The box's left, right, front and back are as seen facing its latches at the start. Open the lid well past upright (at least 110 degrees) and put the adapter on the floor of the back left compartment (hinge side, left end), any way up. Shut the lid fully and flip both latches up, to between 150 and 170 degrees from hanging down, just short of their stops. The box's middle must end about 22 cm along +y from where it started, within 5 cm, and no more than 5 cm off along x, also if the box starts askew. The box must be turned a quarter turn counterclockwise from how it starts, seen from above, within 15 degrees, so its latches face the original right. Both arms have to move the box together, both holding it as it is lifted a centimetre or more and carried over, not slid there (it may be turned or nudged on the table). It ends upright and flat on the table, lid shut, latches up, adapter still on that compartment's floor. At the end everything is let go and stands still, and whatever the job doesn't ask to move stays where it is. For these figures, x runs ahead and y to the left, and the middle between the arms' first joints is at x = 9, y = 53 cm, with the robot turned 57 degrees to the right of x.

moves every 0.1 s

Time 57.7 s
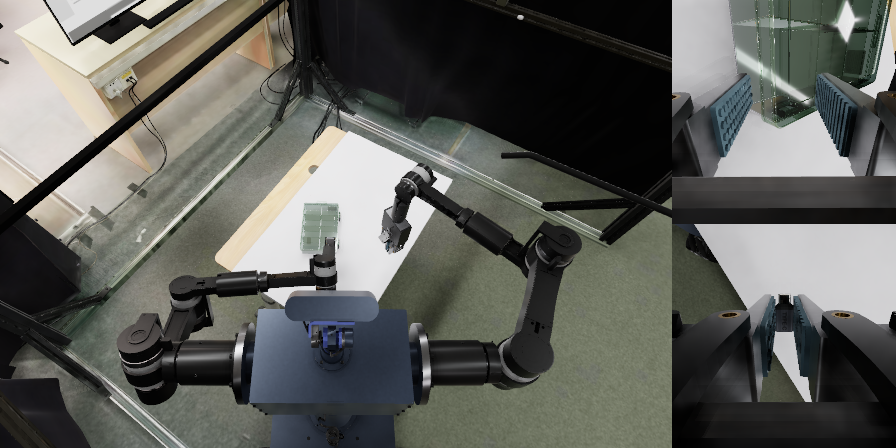C560 R547819409500600500450500587012 L495830418502570572502428570045

L500500502
hold
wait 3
L500498501
L500497501
L500495500
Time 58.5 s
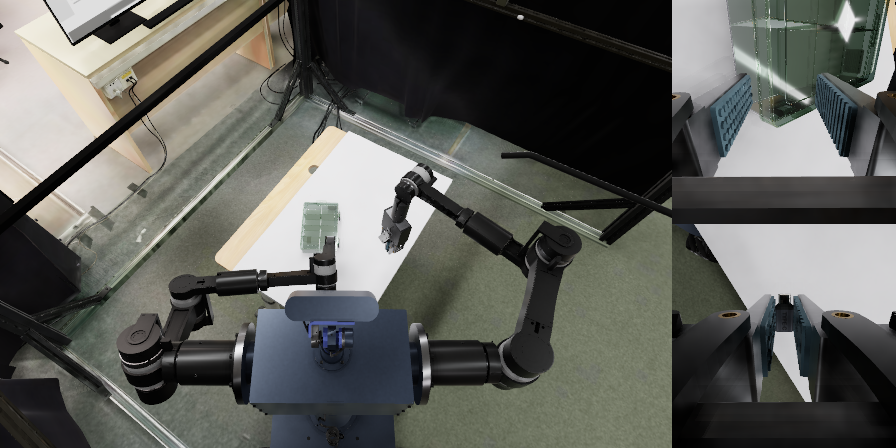C560 R547819409500600500450500587012 L495830418502570572502428570045

L501493499
L500492501
L499492502
L498490502501498498500
L497489502502497497500
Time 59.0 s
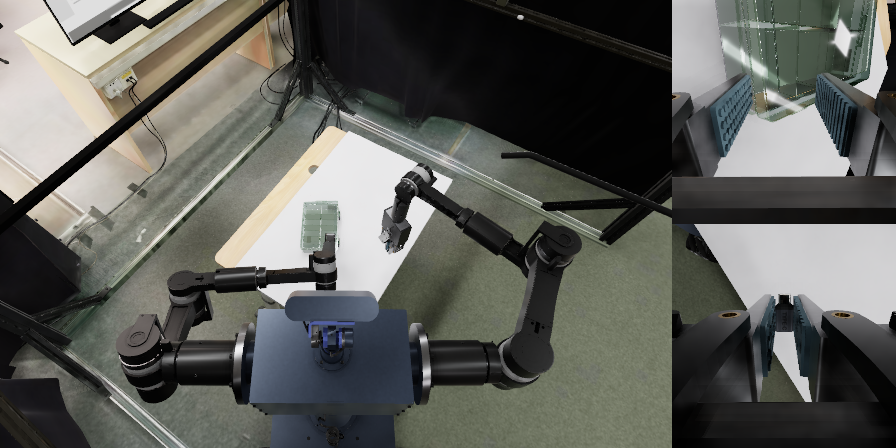C560 R547819409500600500450500587012 L495825419503569572499428569045

L496488502502496496500
L496488502502495495500
L496488502501495495500
L495489502500495495500
L494489503500495494500
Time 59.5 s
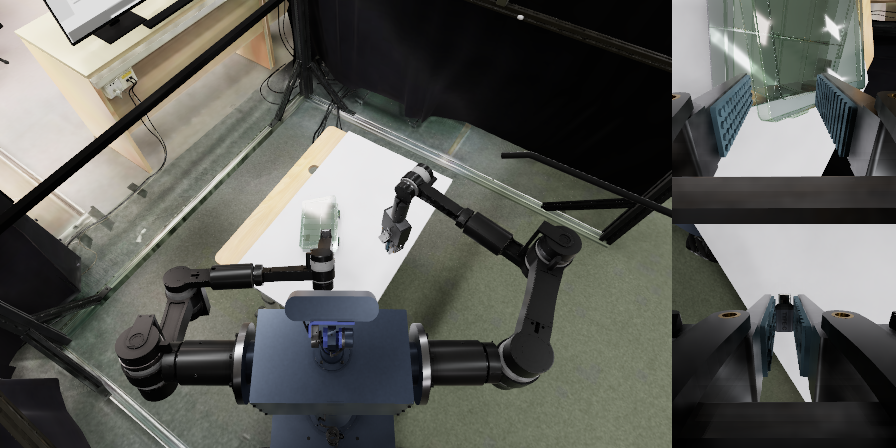C560 R547819409500600500450500587012 L493818420502567574486427567045

L493489503500495494500
L492489503500494494500
L492490503500493493500
L492490502500494493500
L491490502500494493500
